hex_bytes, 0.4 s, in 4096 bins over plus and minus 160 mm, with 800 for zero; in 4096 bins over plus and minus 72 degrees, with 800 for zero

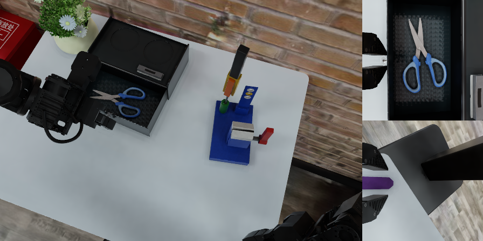R 151 697 -37, -41 86 -30, -59 0 81, 44. L -200 737 295, 9 98 19, 91 -1 -41, 19. Camera 771, 0 93 38, 100 0 0

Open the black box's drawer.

77A8018D47FD80080396F8107F77F2800800800AB8
